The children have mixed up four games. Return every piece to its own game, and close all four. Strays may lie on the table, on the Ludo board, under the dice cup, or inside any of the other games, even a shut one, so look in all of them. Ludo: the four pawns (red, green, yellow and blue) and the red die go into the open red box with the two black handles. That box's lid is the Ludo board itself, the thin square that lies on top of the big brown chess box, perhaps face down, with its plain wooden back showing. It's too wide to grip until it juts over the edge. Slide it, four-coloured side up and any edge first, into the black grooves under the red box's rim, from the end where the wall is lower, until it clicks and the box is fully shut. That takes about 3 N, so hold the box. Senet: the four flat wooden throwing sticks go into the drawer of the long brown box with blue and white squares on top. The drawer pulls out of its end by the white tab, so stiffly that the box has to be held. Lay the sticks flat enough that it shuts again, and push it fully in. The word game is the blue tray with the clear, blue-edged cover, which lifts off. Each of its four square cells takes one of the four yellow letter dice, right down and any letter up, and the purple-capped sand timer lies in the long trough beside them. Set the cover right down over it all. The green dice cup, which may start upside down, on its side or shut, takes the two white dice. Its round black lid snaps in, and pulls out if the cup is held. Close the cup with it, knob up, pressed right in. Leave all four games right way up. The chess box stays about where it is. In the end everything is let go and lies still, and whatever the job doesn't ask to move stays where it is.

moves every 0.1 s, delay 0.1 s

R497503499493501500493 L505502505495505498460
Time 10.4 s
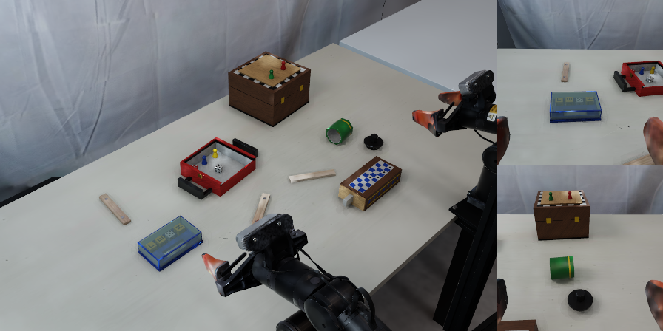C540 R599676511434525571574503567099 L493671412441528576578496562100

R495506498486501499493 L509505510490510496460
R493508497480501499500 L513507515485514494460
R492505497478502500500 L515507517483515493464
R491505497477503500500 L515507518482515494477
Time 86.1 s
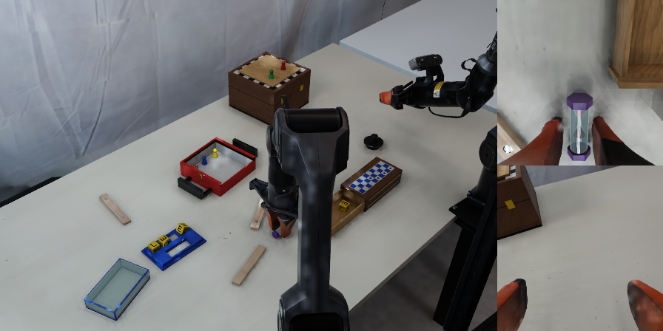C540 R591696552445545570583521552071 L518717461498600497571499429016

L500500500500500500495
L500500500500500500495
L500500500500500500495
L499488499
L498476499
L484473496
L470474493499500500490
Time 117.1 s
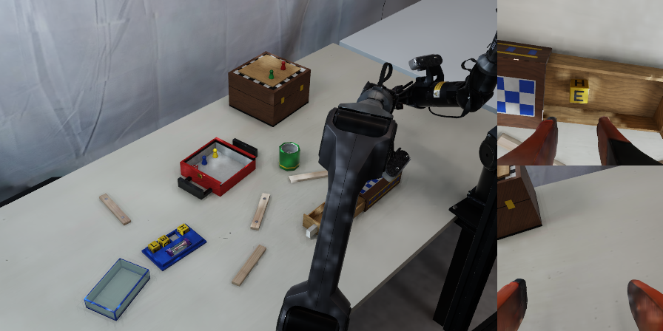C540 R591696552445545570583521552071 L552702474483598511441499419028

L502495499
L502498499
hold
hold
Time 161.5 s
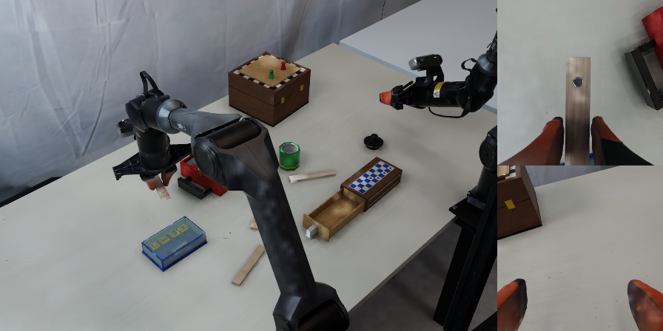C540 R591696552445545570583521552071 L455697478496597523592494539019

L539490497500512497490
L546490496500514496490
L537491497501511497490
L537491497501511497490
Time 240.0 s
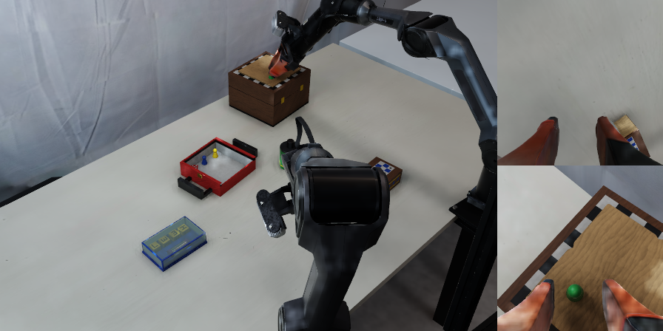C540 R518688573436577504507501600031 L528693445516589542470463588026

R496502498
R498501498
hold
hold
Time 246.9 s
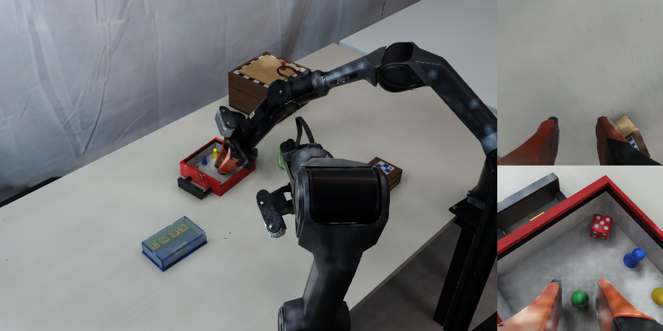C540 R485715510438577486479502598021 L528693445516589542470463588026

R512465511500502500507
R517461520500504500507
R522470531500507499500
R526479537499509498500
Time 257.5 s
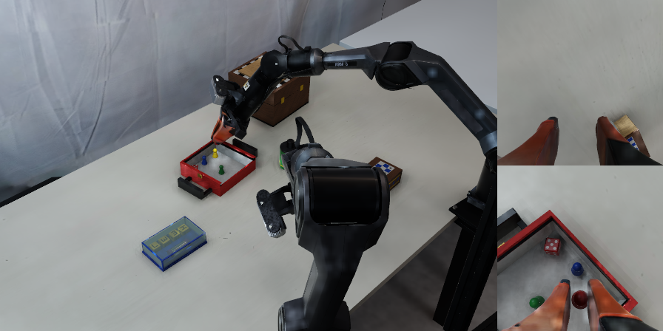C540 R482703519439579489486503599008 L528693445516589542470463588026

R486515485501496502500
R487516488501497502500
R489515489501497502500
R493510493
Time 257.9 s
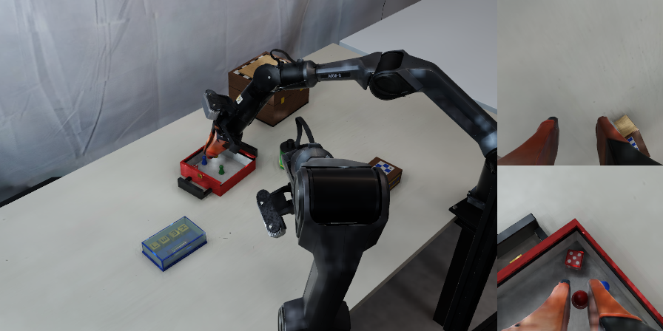C540 R478708514439578486481503598008 L528693445516589542470463588026

R495509497
R496509499
R497511500
R498513500
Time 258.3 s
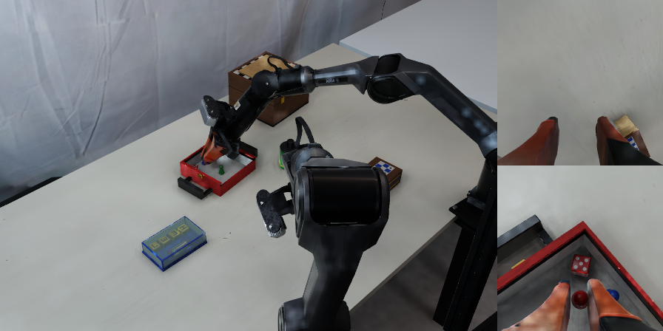C540 R477710512438577486480502598008 L528693445516589542470463588026

R498513500
R499514499
R499513499
R500510499
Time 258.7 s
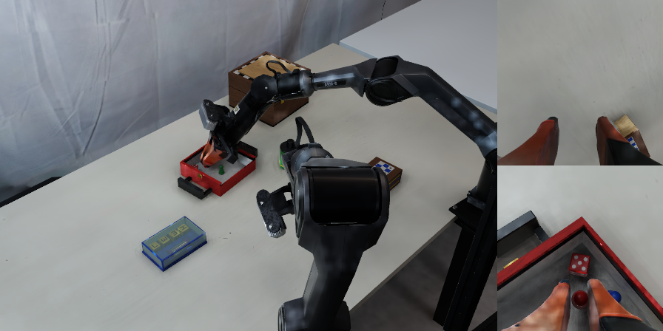C540 R476713512438577486480502598008 L528693445516589542470463588026

R500508500
R500507500
R501506500
R500505500
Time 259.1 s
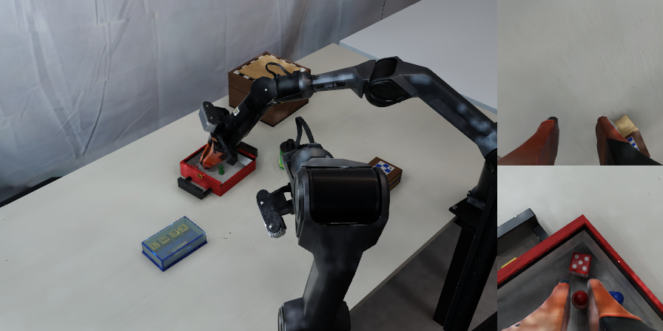C540 R476714512438577486480502598008 L528693445516589542470463588026

R500505500
R500504500
R500503500
hold
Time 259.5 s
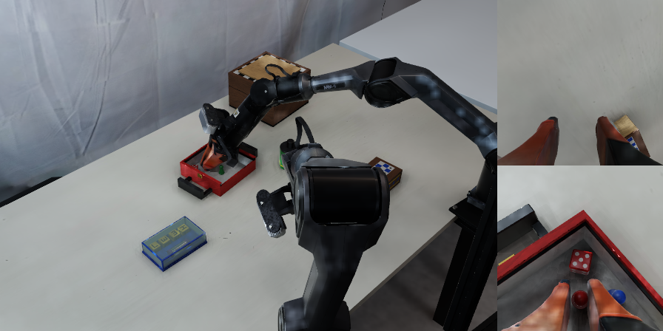C540 R477715512438577486480502598008 L528693445516589542470463588026

hold
hold
hold
R500500500500499500514
R500500500500499500514
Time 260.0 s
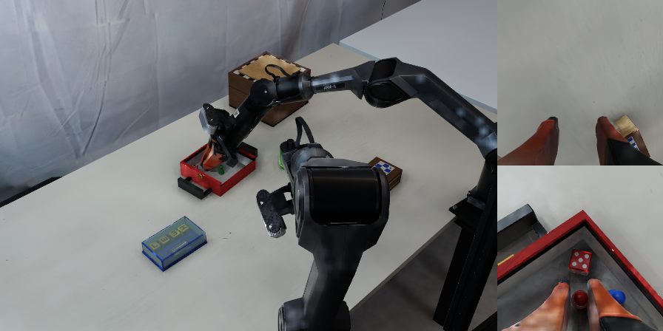C540 R476715512438577486480502598010 L528693445516589542470463588026

R500500500500500500509
hold
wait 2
R503486501 L490502508498503503500
R506474503 L479503515495506505500
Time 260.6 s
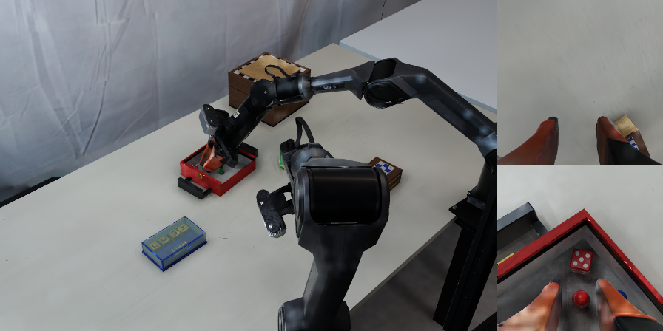C540 R476715512438577486479502598021 L528693445516589542471463588026

R511469509500503498539 L470505523494510508500
R514470516501505497539 L466506525493512509500
R517477522501507496524 L467507524493512509500
R521484532501511495506 L468507522493513509500
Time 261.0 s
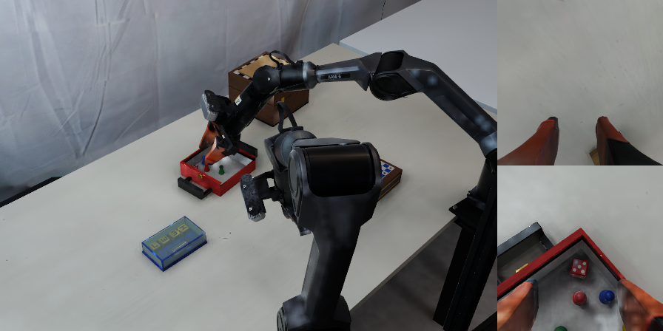C540 R478706513437577487482501598056 L519694452513592536481466592026

R523487539501514494500 L468507522493514508500
R524488542502515494500 L468507522493514508500
R525488544503516494500 L468507522494514508500
R525487544503516495500 L468508521494514508500
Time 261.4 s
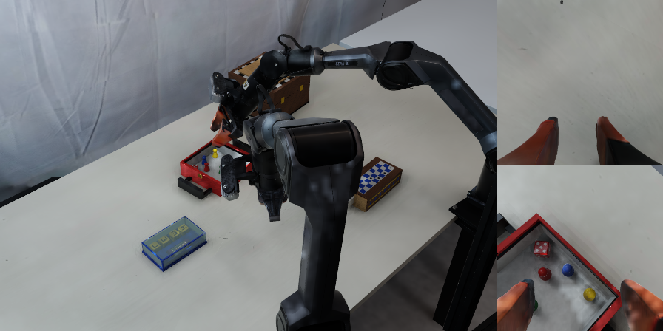C540 R484701524440580497496500600060 L509696461509595529496471596026

R524488542503516496500 L469507520494514508500
R524488542503516496500 L469507521495515508500
R525487543503517497500 L469507521495515507500
R524487542503516497500 L470507520495515507500
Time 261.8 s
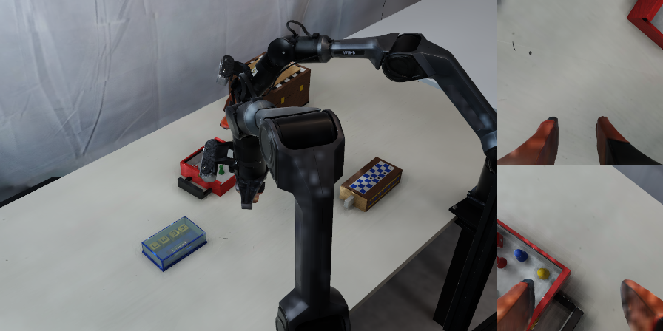C540 R490696536443582510513497599060 L499697469505597524513475596026

R524486542503517498500 L470506520495515507500
R524486543504517498500 L469506520495515508500
R522485541504516499500 L470506519495514508500
R522483542505517500500 L470507519495514508500
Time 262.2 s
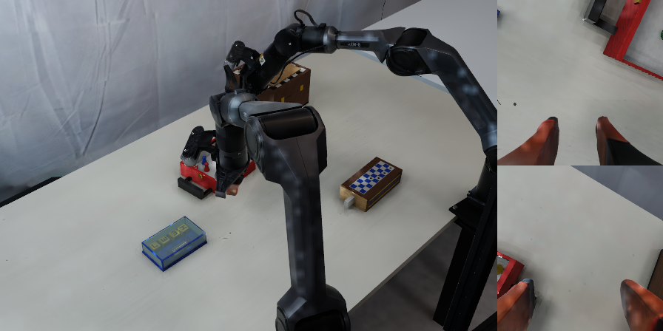C540 R496693548448582522531494595060 L490699477502598520530481593026

R523481543505517501500 L469507519495515508500
R521481541505516501500 L471506518496514507500
R520481540505515501500 L471505517496513507500
R519482536505514501500 L474505516496512507500
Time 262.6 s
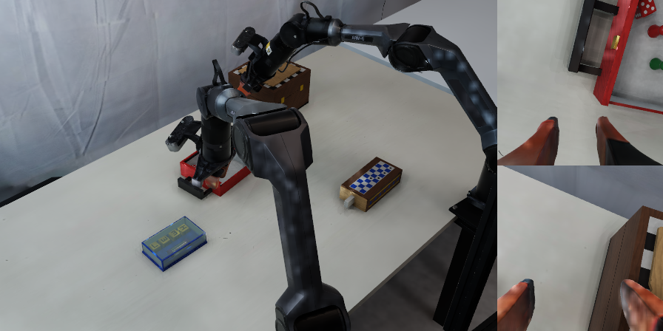C540 R502689559452581534546491588060 L481701484497599517545487588026

R518485532505513501500 L477505514496511507500
R516489527504511501500 L481505511497509506500
R513490521503508501500 L485504507497506504500
R511490519503507501500 L487503506498505503500
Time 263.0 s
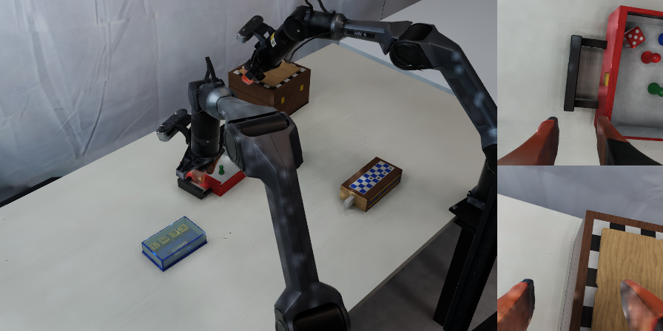C540 R506686567456579543557488581060 L474702489492599515556492583026

R509491517503506501500 L488503506498504503500
R509491516503506501500 L489502505498504503500
R509493515503505500500 L490503504498504503500
R509494515503505500500 L491503504498504503500
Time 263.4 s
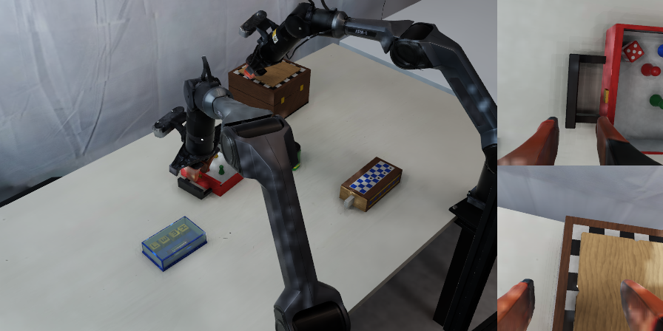C540 R508685570457578546561488578060 L471702491490599514560495580026

R509494515503505500500 L491502504499504503500
R509495514502505500500 L491502504499503503500
R508496512502504500500 L493502502499502502500
R507498509 L495502501
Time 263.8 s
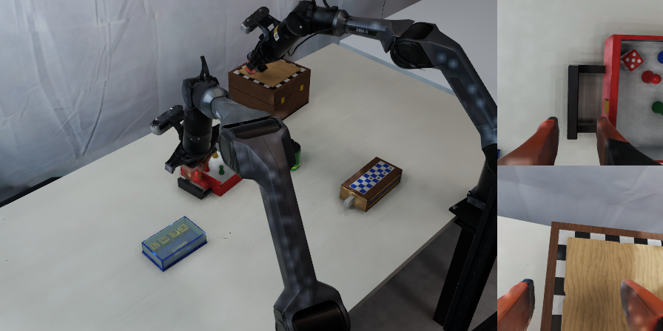C540 R509683573458576549564487575060 L469703493489598514563496578026

R506499507 L497502500
R505499506 L497502500
R505499506 L497502499
R505499506 L497501499
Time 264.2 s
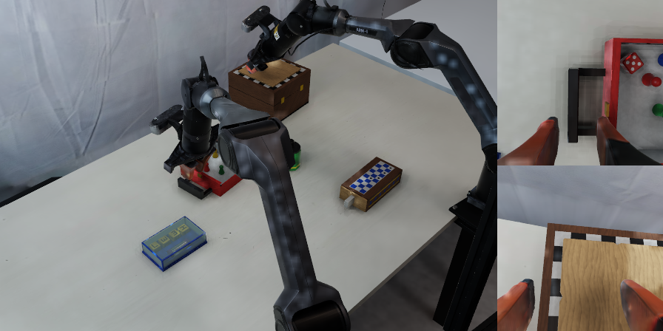C540 R509683573458576550565487575060 L469703493488598514563497578026

R504499505 L498501499
R503500504
R502500502
hold
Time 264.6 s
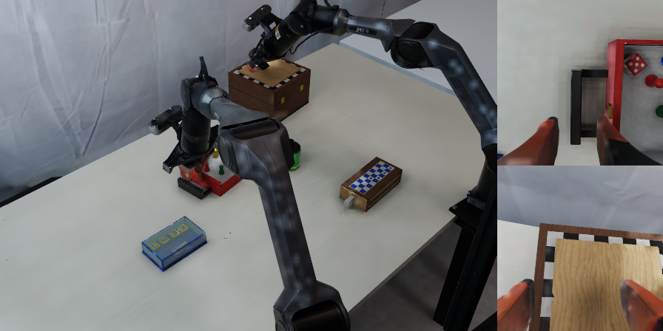C540 R510683575460576551566486574060 L468703493488598513563498577026

hold
hold
R499507499 L500509501499500499500
R498514499 L501518501497501499500
R498520499 L500525501497501499500
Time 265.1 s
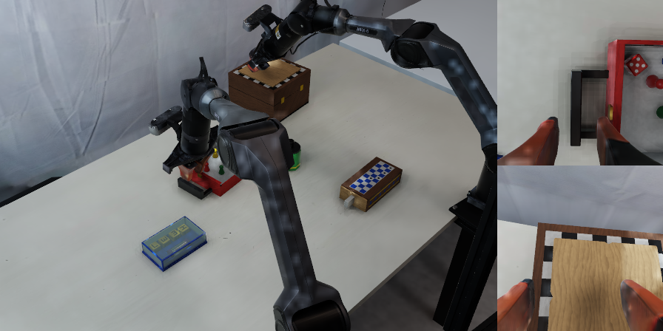C540 R511683575460576551566486573060 L468704493488598512563498577026

R498524499 L499527501497501499500
R497525498500498500500 L498524503
R497525498 L497521505
R497517498 L497512506
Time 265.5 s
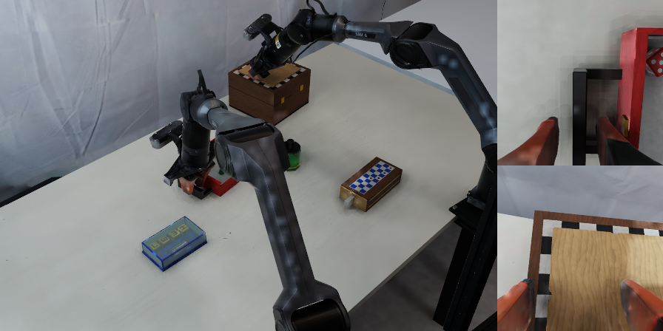C540 R511689575460576551566485573060 L468713492490599507564501577026

R498510498 L498505505
R498505498 L498501504
R498504498 L499500503
R504504505 L499500503
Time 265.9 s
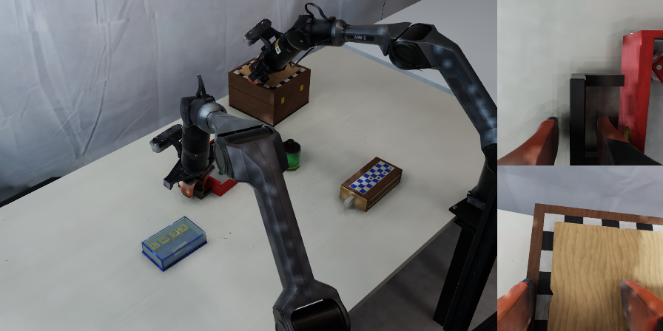C540 R511692575460576551566485574060 L468716493490599508564501577026

R510504511 L498500503
R515504516 L499500502
R518504518
R518504518
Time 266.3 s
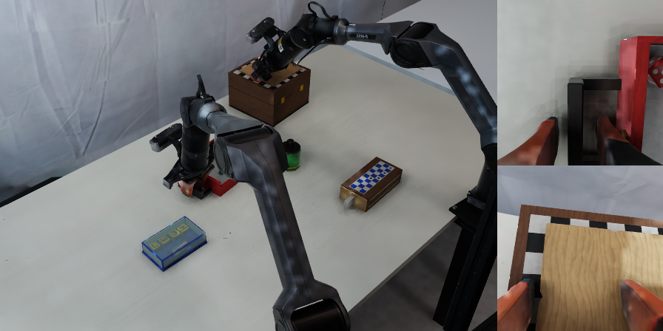C540 R513692579459575552566485574060 L468715494489599509564500577026

R518504518
R518505517 L500501499500499500474
R518505517 L500501499500499500474
R518505517 L500500499500500499488
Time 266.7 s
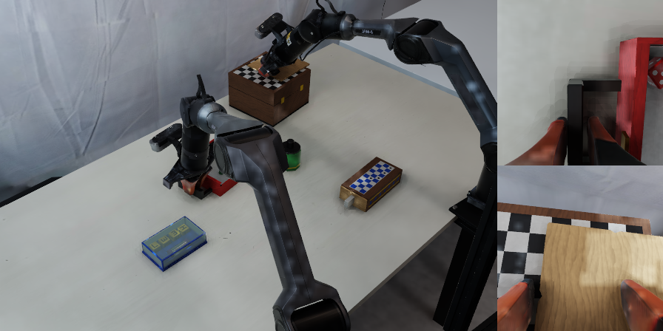C540 R518692585459575551566486574060 L468716494489599510564500577011

R518504517 L501501499500500499491
R512504511 L501500499500500500491
R507505505 L501500500500500500491
R502505500
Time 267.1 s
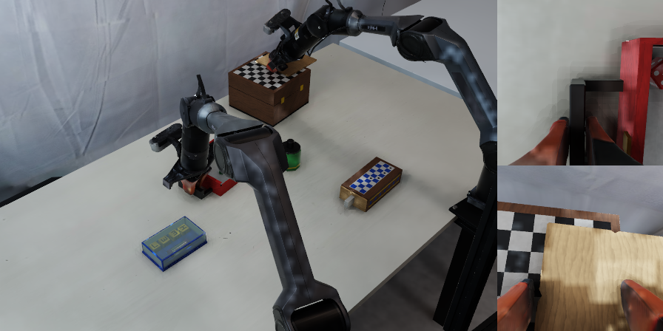C540 R523692590459575551566485574060 L468716494489599510564500577010

R500505498
R500505498
R500505499
R497503495
R494502492
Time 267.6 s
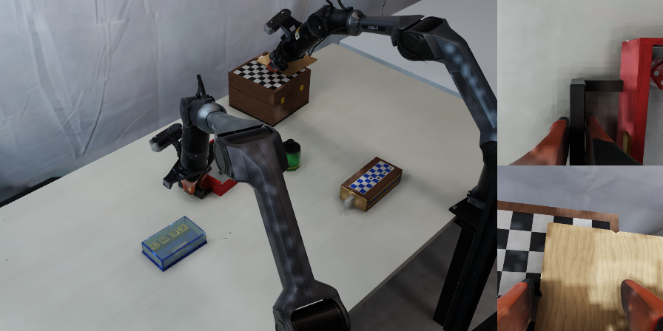C540 R523692590459575551566485574060 L468716494489599510564500577010

R492501490
R491501488
R492500489
R494500491
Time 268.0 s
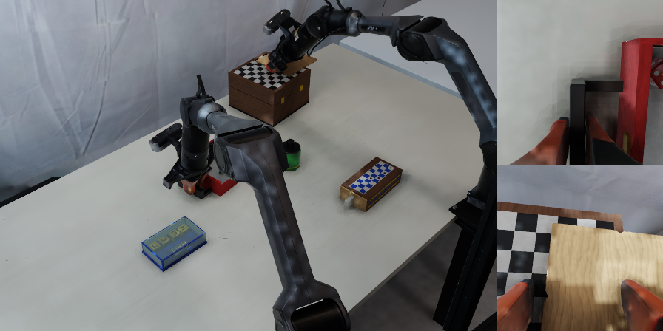C540 R522692589459575551566486574060 L468716494489599510564500577010

R496493493
R497487494
R497483494
R496481495
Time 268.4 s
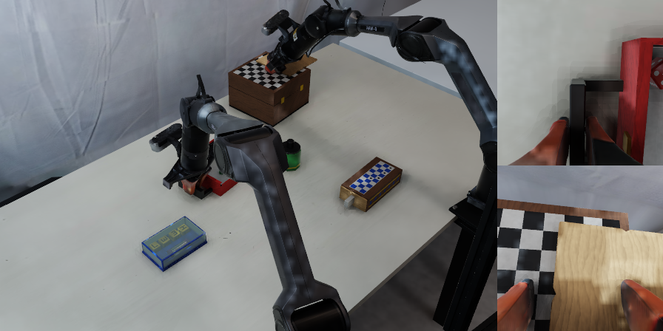C540 R522692588460577550566486574060 L468716494489599510564500577010

R495479496
R495479496
R495478496
R494477496
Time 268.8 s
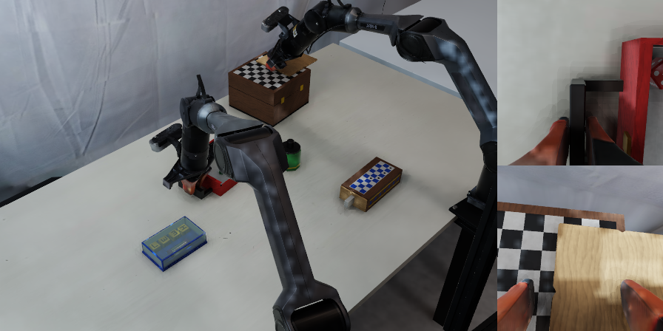C540 R522689587461577550566486574060 L468716494489599510564500577010

R494477496
R494479495
R495482495
R495485496
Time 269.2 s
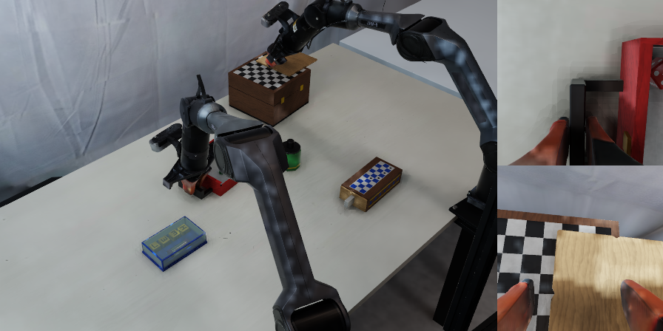C540 R522686587461577550566486574060 L468716494489599510564500577010

R495486496
R494487496
R494487496
R494487496
R495489497
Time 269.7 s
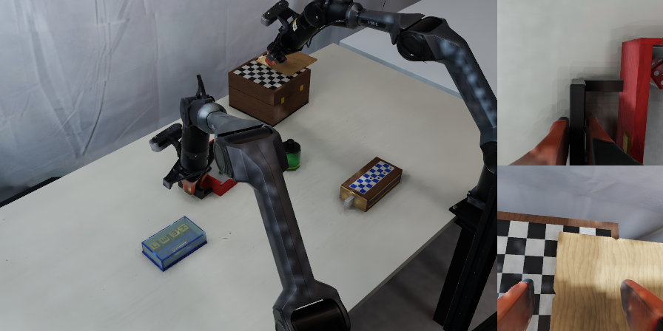C540 R522685587461577550566485574060 L468716494489599510564500577010

R497493498
R499497499
hold
hold
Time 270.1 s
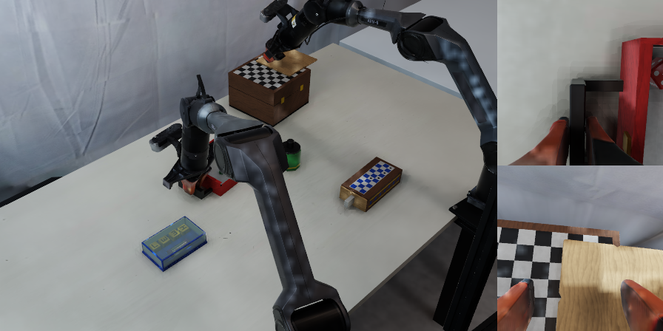C540 R521683587460576551566486574060 L468716494489599510564500577010

hold
R502489500500501501500
R504477501500503502500
R508474501499507508500
R511476502499512514500
R513485502499514518476
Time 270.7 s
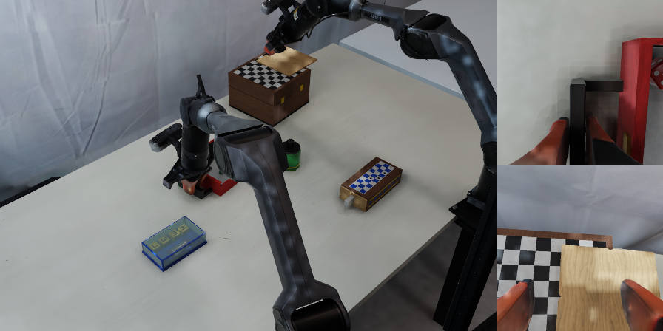C540 R521676586458574552569489572060 L468716494489599510564500577010

R515493505498515520476
R516497507499515520488
R517498508499514520500
R516498507499513520500
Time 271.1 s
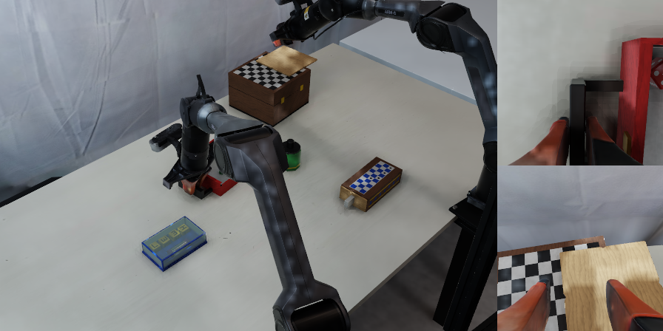C540 R524673584452566557580507559037 L468716494489599510564500577010

R516499507498511521500
R516500507498510522500
R516501506498510522500
R515502505496510523500
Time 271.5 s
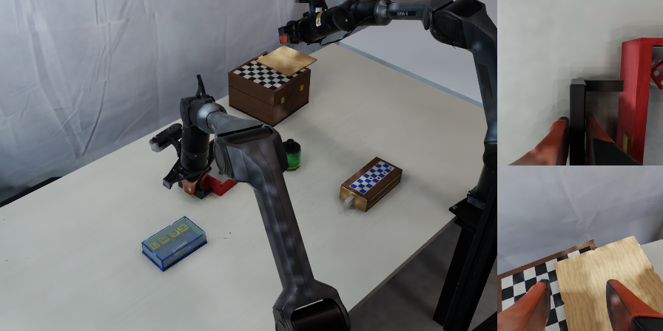C540 R528673585446556563583527548037 L468716494489599510564500577010

R515503504496509523500
R515503504496508522500
R516504504496508522500
R516504504495507523500
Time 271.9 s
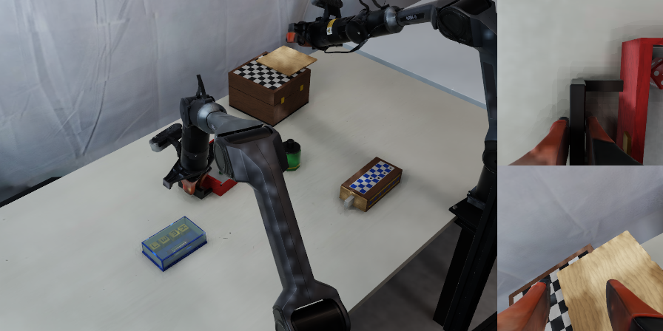C540 R532674585440545566579549538037 L468716494489599510564500577010

R516504504494507523500
R515505504494505523500
R515505502494504523500
R515507502494503523500
